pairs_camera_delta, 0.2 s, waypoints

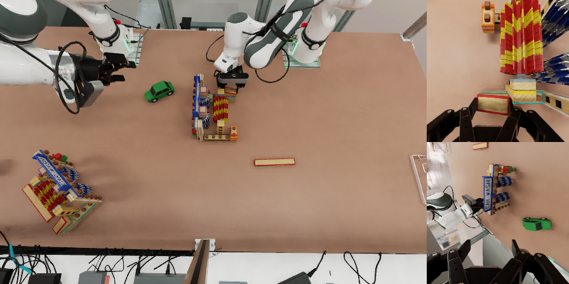R -284 -237 673, 59 -22 78, -71 31 63, 82. L 84 -251 990, 0 52 85, -100 -2 1, 63. Camera 935, 0 -32 -95

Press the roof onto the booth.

R: position x=+0 y=+0 z=+0 grip=+1 | L: position x=+8 y=-3 z=+19 rotation rx=+2.1 ry=+0.8 rz=-0.2 grip=-40
